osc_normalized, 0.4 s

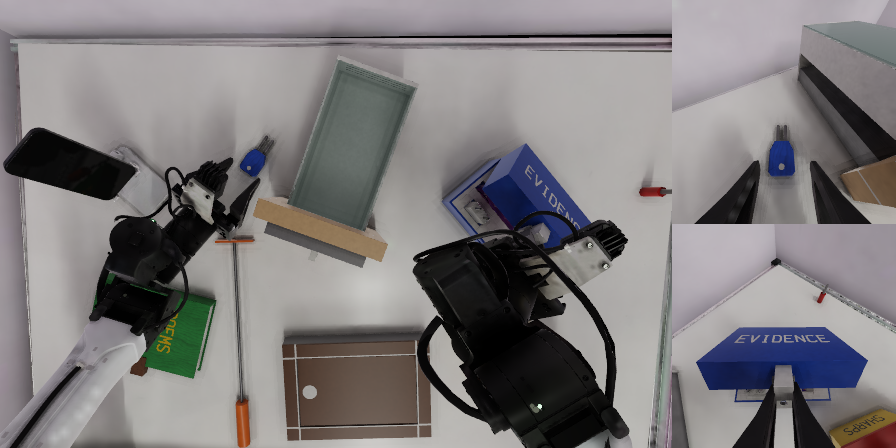R 477 -230 143, 47 -56 -68, -76 -65 2, 16. L 567 172 42, 72 -54 -43, -60 -80 -1, 50. Camera 537 8 599, -8 2 -100, 0 -100 -2

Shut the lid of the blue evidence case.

[-0.080, 0.093, -0.199, 0.032, 0.034, 0.005, 0.71, 0.000, 0.000, 0.000, 0.000, 0.000, 0.000, -0.07]
